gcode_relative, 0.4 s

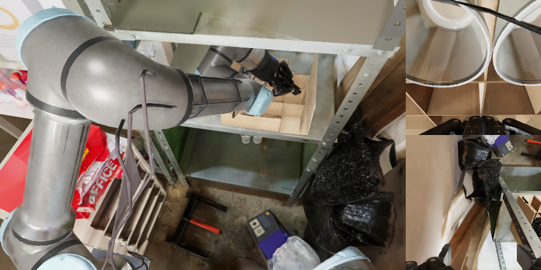R 376 -370 425, 50 0 -87, 0 100 0, 87. L 628 -106 66, -3 -75 -66, 100 -3 0, 3. Camera 72 -1 751, 46 19 -87, 20 -97 -11

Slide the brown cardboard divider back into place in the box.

T1 G91 G1 X0.0 Y0.0 Z0.0 A0.0 B0.0 C0.0 S87.6
T2 G91 G1 X0.6 Y14.7 Z-1.4 A0.8 B0.1 C0.1 S0.1
